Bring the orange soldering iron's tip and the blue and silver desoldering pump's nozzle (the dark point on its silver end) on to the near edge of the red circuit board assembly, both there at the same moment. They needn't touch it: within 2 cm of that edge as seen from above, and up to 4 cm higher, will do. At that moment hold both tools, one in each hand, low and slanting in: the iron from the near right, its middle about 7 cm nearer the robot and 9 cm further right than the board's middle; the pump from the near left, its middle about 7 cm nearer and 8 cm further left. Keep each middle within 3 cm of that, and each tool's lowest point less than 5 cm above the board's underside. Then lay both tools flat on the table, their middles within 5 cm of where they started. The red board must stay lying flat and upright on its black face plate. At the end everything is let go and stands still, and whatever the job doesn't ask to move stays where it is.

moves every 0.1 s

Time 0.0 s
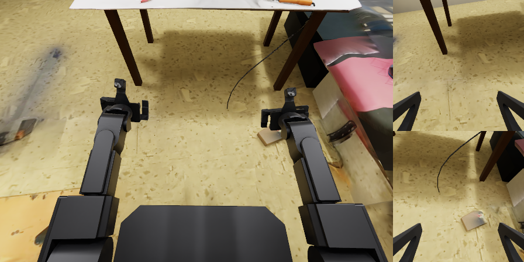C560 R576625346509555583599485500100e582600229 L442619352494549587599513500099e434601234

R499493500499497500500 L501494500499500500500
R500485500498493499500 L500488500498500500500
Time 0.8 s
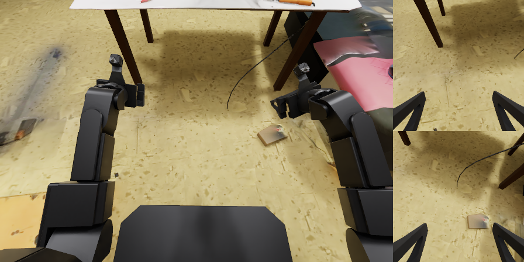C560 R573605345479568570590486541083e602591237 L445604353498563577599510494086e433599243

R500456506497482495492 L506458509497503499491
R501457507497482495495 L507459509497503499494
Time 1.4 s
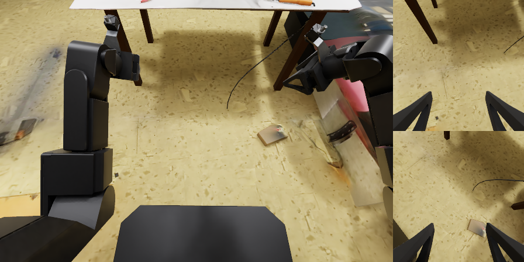C560 R569583345457576549565489575066e616574255 L450585357504574568599507487067e433593259

R504471507494484495491e527451532 L513465510495504499489
R504472507494484495494e527446531 L513466511495503499492
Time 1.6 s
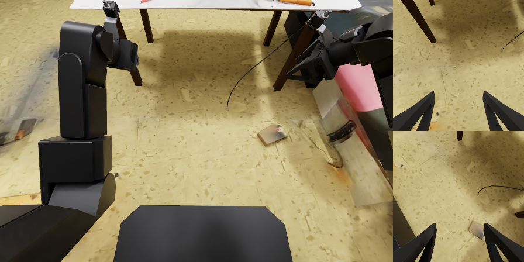C560 R568577346451578540554491584059e620566261 L452578358505576564599506485060e432589266

R507475505494484494490 L516467513495504498487e436445540
R504476507493485496494 L516471513493504499492
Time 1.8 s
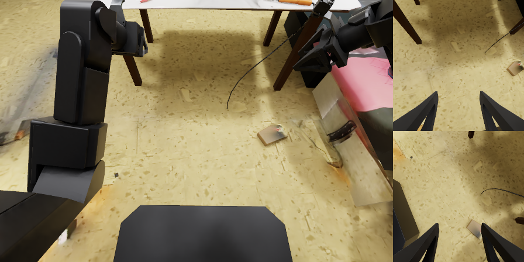C560 R568571346449581530542493590053e623556267 L460572360514578561598497481051e423580274

R500479506493485496491e507453530 L496476511492502511487
R502478508494485496494e506448529 L506474513493503503492
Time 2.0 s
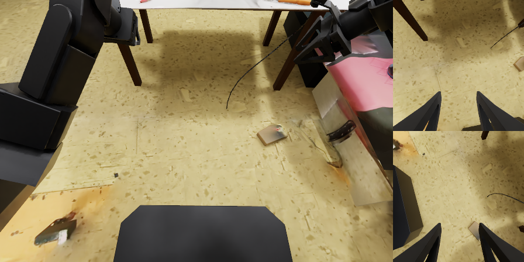C560 R565566346446582519530497595047e623549273 L458566362511582557598500480043e410565281

R508484506495490495494 L514482509495504502492
R507491507496495496500 L506490507496501502500e490464518
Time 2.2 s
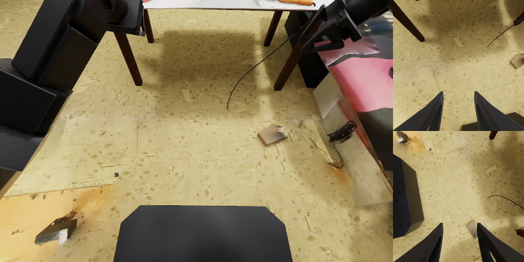C560 R566563347447584513523499597043e624541277 L463563364514583554597499477039e409557286

R504498502497497499500e502482506 L499497503497500501500e492478508
R503501503e503488502 L492498503499499503500
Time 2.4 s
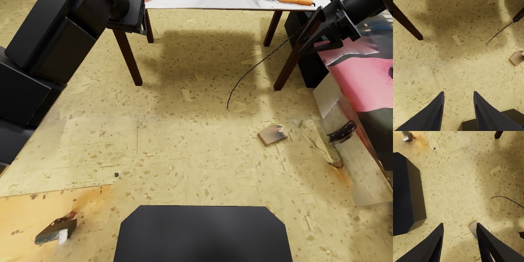C560 R566563347447584510521501598043e623539278 L463562364513584552597500476038e407553288

R506498502 L496501501
R507499502 L497500501
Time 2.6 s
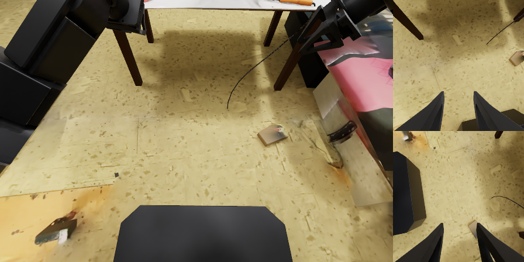C560 R566563347447584510520501598043e624538278 L463563364513584552597500476038e407553288

R506499501 L497499501
R506499501 L497499501
R506499501 L497499501
R506499501 L497499501
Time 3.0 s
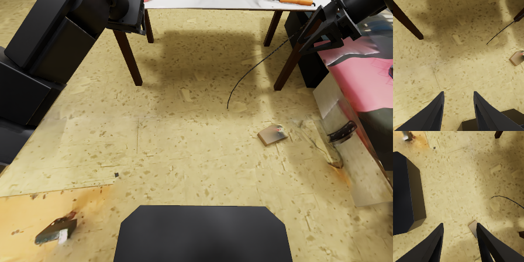C560 R566563347448585510521501598043e624538278 L463563364513585552597500477038e407553288

R505499501 L497499501
R504499502 L498499501
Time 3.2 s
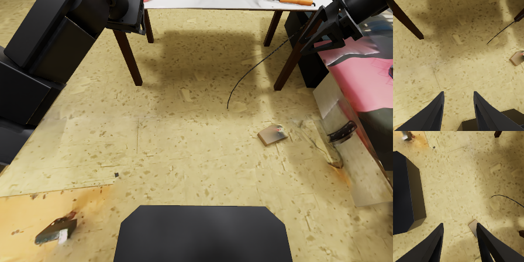C560 R567563347448585510521501598043e624538278 L462563364512585552597500477038e407553288

R502499501
R501498501
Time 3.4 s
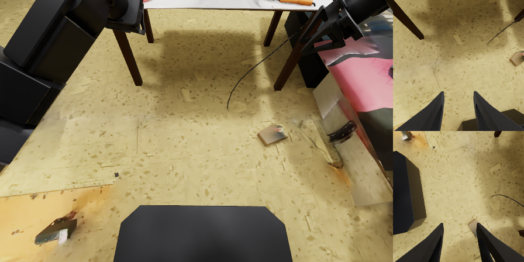C560 R567563348448585511521501598043e624538278 L462563364512585552597500477038e407553288

R501498501
R501498501
R501499501
hold
hold
R501499501
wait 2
B505499500
B510499500
B514498500
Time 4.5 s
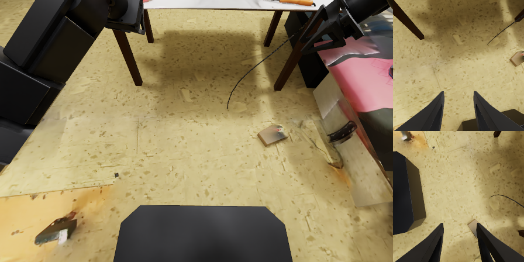C560 R567563348448585511521501598043e624538279 L462563365512585552597500477038e407553289

B518497500
B520497500
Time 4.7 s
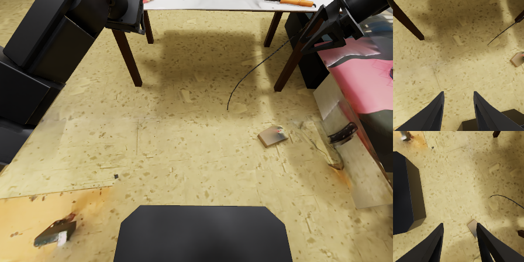C560 R570564348448585511522501598043e627539278 L465564365512585552597500477038e410555288

B520496500
B520496500
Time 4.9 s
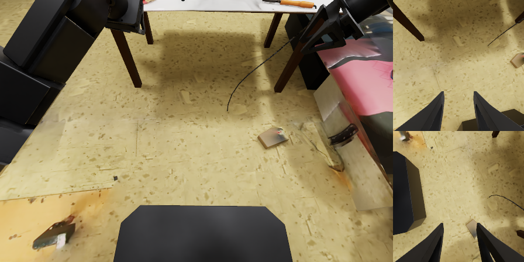C561 R567570349448585511521501598043e625545279 L462570365512585552597500477038e407561288

B520496500
B520496500
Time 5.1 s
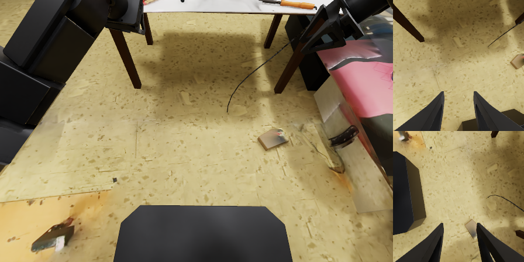C560 R566568349448585511522501598043e623542279 L461567366512585552597500477038e406558290

B520496500
B520496500
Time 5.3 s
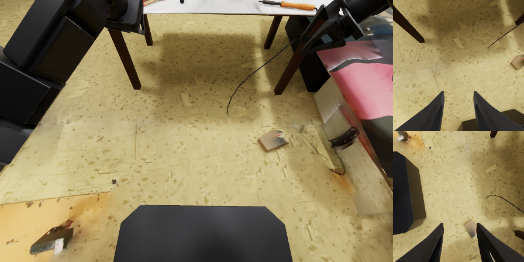C560 R564569348448585511521501598043e621543279 L459568365512585552597500477038e404559288

B521496500
B521496500
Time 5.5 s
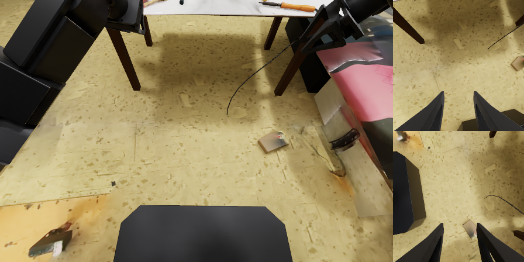C560 R566569351448585510520501598043e624544282 L461568367512585552598500478038e406559290

B521495500
B520495500
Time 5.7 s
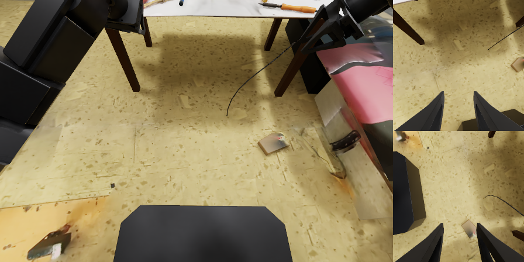C560 R566570349448585511522501598043e623544279 L461569366512585552597500476038e406560290

B520495500
B520496500
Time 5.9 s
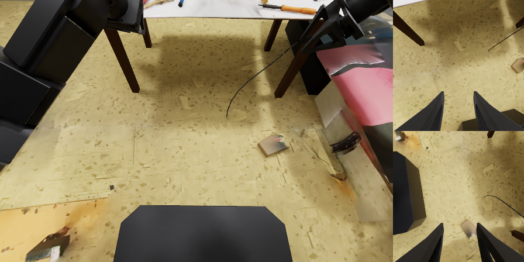C561 R565565347448585509519501598042e624540279 L460565361511585552598500480038e406556283

B520496500
B520496500
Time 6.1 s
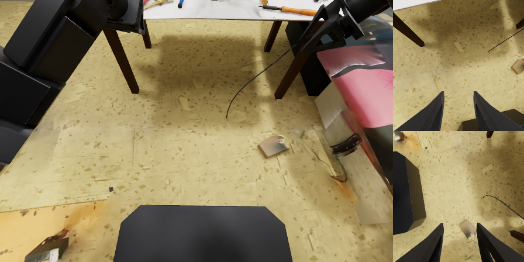C560 R566568351448585510520501598042e623543282 L461568366512585552598500478038e406558289

B520496500
B520496500
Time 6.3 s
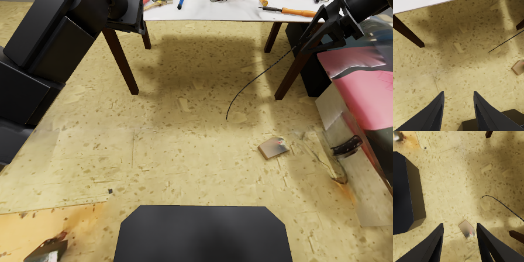C560 R567569351448585511521501598042e624544281 L462569367512585552597500477038e406559291

B520496500
B520496500
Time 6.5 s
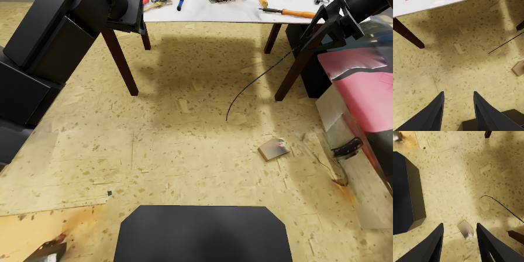C560 R567569351448585511521501598042e624544281 L462569367512585552597500477038e406559291

B520496500
B520496500
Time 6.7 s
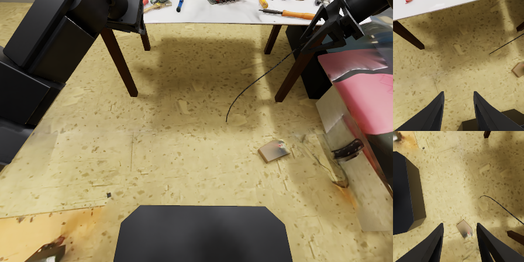C560 R563570351448585510521501598042e621545281 L458570367512585552597500478038e403561290

B521496500
B521496500
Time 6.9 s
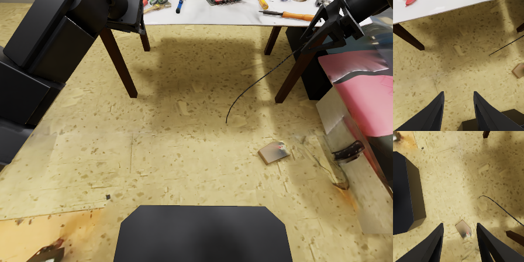C560 R564568347448585510521501598042e621542278 L459567363512585552598500478038e404558286

B521495500
B520495500
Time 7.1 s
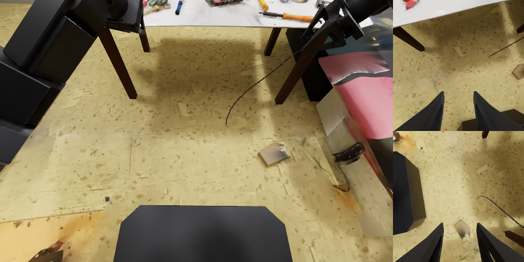C561 R567568347448585511521501598042e625542278 L462567363512585552597500477038e407558287

B520495500
B520496500
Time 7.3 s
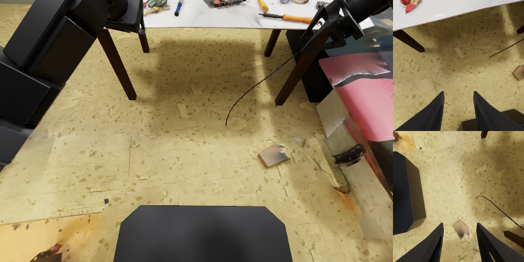C560 R566568350448585511521501598042e624543281 L461568366512585552597500477038e407558290

B520496500
B520496500
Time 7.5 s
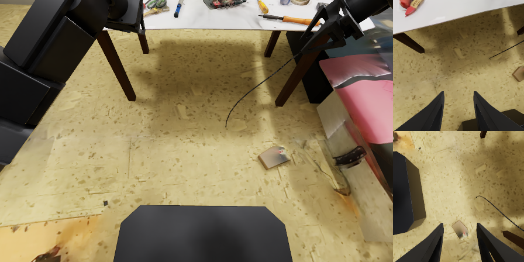C560 R564571351448585510520501598042e622545282 L459570366511585552598500478038e405561289

B520496500
B520496500
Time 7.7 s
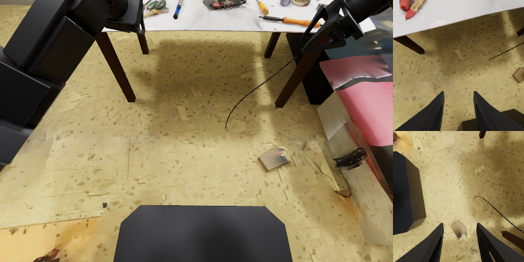C560 R565568349448585511522501598042e622543279 L461568366512585552597500476038e405558290

B520496500
B520496500
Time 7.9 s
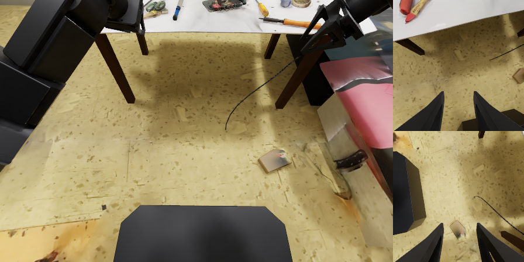C560 R566570349448585511522501598042e623544279 L461569366512585552597500476038e405560290

B520496500
B520496500
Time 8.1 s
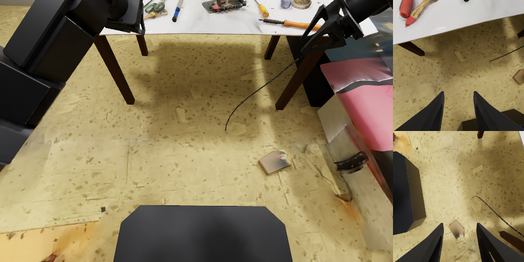C560 R565570345448585511523501597042e622545275 L461570363513585552597500476038e404560287

B520496500
B520495500
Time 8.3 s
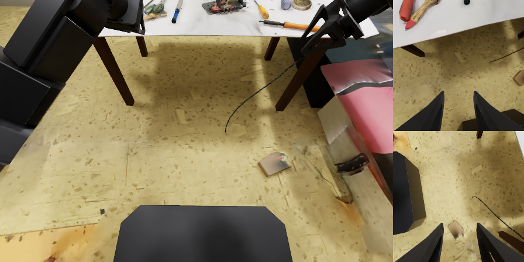C559 R566568351448585510521501598042e624543282 L461568367512585552598500478038e407558290

B520495500
B520495500
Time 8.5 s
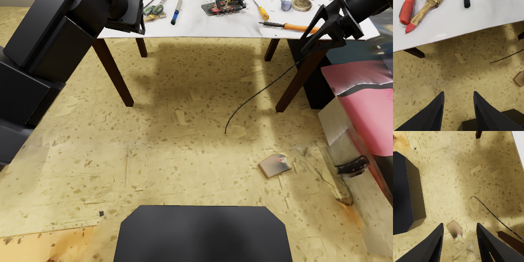C560 R565566350448585510520501598042e624541282 L460566365511585552598500479038e406557288

B521496500
B521496500
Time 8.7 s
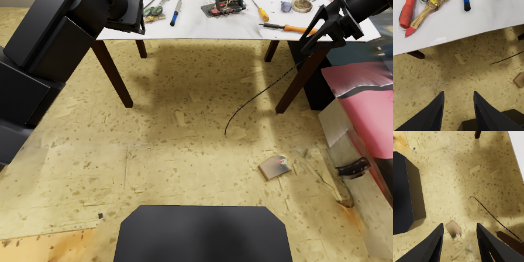C560 R565574350448585511521501598042e623549280 L461574366512585552597500477038e406564289

B521496500
B520496500
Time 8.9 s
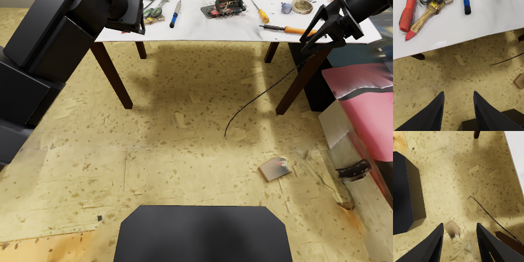C560 R568569348448585511521501598042e625544279 L463569364512585552597500477038e408560288

B520496500
B520496500
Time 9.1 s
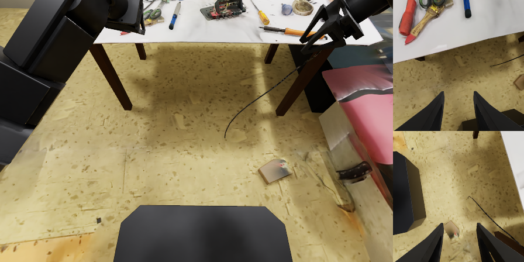C560 R566570347448585511521501598042e623545277 L461569363512585552597500477038e406560287

B520496500
B520496500
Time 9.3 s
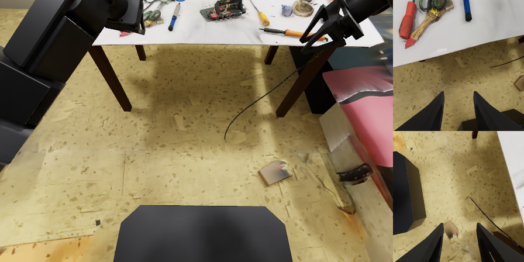C560 R567570347448585511521501598042e624545278 L462570364512585552597500477038e407561287

B520496500
B520496500
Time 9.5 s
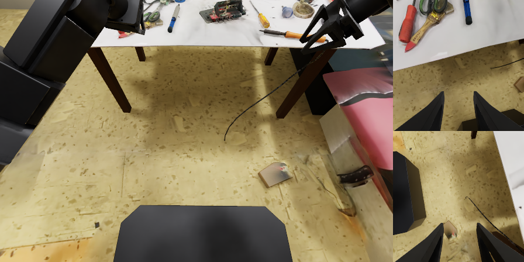C560 R565568350448585511521501598042e622542281 L460567366512585552597500477038e405558290

B520496500
B520495500
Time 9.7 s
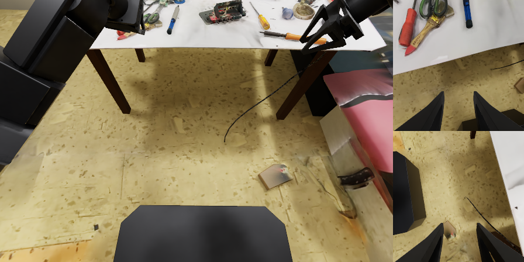C560 R567569350448585511521501598042e624544281 L462569367512585552597500477038e407560290

B520495500
B520495500
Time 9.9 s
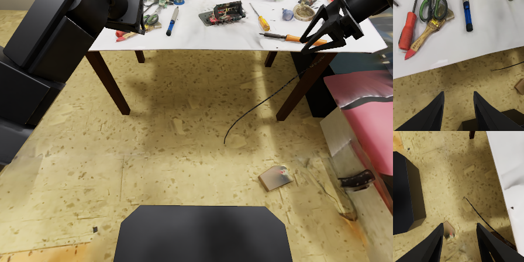C560 R565569350448585511522501598042e622543280 L460568367512585552597500477038e405559291

B520496500
B521496500
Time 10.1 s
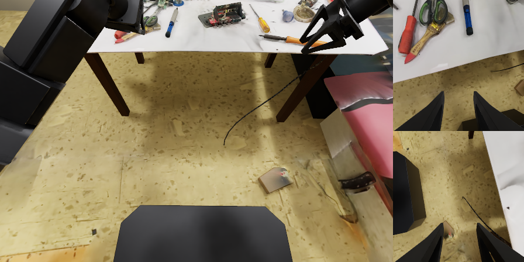C560 R565569352448585510521501598042e623543283 L460568368512585552597500478038e406559291

B521496500
B521496500
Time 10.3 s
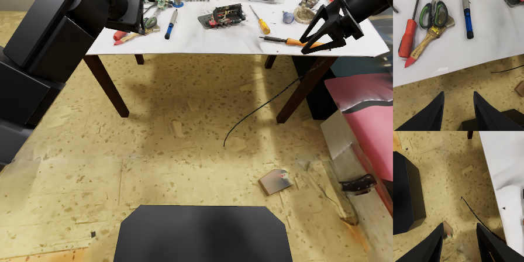C560 R563563352448585511521501598042e620537282 L458562368512585552597500477038e403553291

B520496500
B520496500
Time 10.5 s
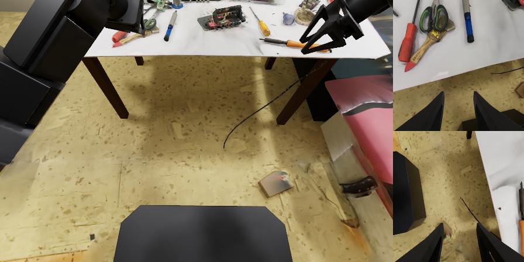C560 R563569351448585510520501598042e621544283 L458569366511585552598500479038e404560289

B520496500
B520496500
